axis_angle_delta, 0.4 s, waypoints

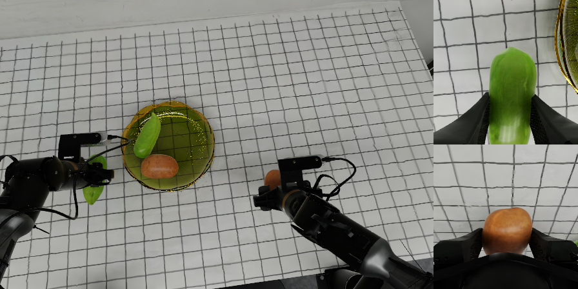R 238 -166 91, 37 -1 -93, 0 100 -1, 63. L 333 276 81, 21 -2 -98, -9 -100 0, 36. Camera 145 -3 751, 32 -4 -95, -13 -99 0

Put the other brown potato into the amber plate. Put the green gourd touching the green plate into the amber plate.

right position: 0.1 0.1 0.3; rotation: 0.64 -0.75 0.16 0.3; gripper: 3.3
left position: 0.2 0.1 0.5; rotation: 0.31 -0.82 0.49 0.9; gripper: 1.6
